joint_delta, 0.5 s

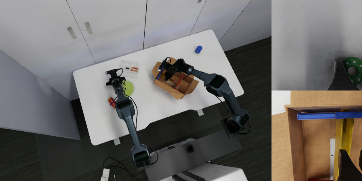R joints 27 141 -109 1 50 -13, 456 -58 117, 14 11 -98, 64 -77 1, 20. L joints -1 155 -108 4 14 -4, 581 308 13, 51 1 -86, 2 -100 0, 33. Camera 48 321 1455, 26 -9 -96, -32 -95 0

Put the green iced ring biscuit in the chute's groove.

R456375616679537432501 L479409583560461489496
